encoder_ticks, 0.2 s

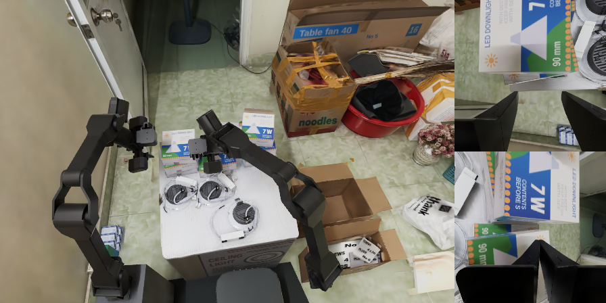R joints 39 119 102 -34 0 -61, 427 38 142, 49 39 -78, 83 5 55, 0. L joints -4 108 96 -61 20 83, 419 224 149, 25 -36 -90, -97 -5 -25, 48. Camera -120 -27 929, 55 -2 -83, -5 -100 -1
2496,3400,3207,1662,2053,1356,0,2004,3281,3144,1355,2275,2992,48

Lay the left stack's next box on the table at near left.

2495,3401,3211,1662,2052,1359,0,2010,3288,3138,1367,2277,2996,50
